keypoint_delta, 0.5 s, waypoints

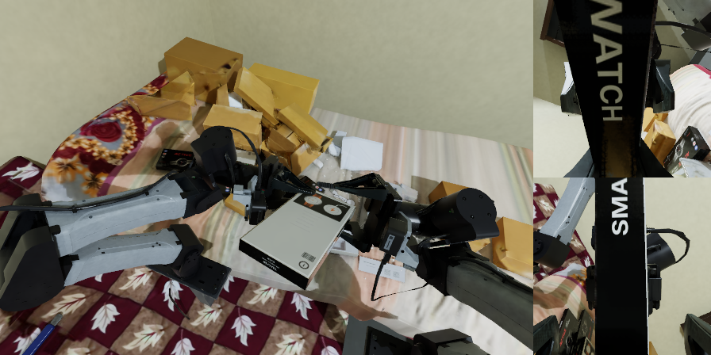R 126 370 238, -99 -8 11, 12 -90 41, 80. L 77 375 267, 93 -3 -37, -13 90 -41, 19. Camera 755, 1 77 64, 100 -1 0

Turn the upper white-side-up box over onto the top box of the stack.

R500500500510426536491571470 L500500500503483508497517492
